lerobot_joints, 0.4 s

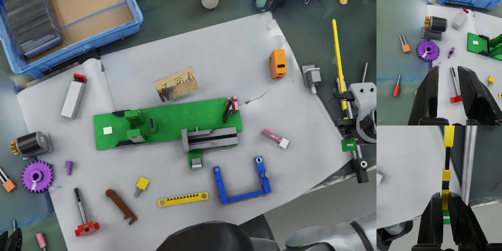R joints -22 -96 15 16 99 82 7, 161 -361 80, 2 2 -100, -25 -97 -3, 7. L joints 47 58 85 -21 -84 66 -31, 168 333 177, 78 -20 -60, -4 -96 27, 22. Camera 155 4 824, 17 -5 -98, -30 -95 0
{"right_j1.pos": -22.0, "right_j2.pos": -96.5, "right_j3.pos": 14.6, "right_j4.pos": 15.6, "right_j5.pos": 98.9, "right_j6.pos": 81.6, "right_j7.pos": 6.6, "right_grip.pos": 8, "left_j1.pos": 46.7, "left_j2.pos": 57.6, "left_j3.pos": 84.7, "left_j4.pos": -20.6, "left_j5.pos": -84.1, "left_j6.pos": 65.9, "left_j7.pos": -30.5, "left_grip.pos": 26}

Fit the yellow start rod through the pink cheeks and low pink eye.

{"right_j1.pos": -26.0, "right_j2.pos": -98.2, "right_j3.pos": 13.1, "right_j4.pos": 14.4, "right_j5.pos": 97.6, "right_j6.pos": 83.4, "right_j7.pos": 10.1, "right_grip.pos": 0, "left_j1.pos": 45.5, "left_j2.pos": 54.8, "left_j3.pos": 83.5, "left_j4.pos": -23.9, "left_j5.pos": -82.4, "left_j6.pos": 63.2, "left_j7.pos": -33.6, "left_grip.pos": 25}
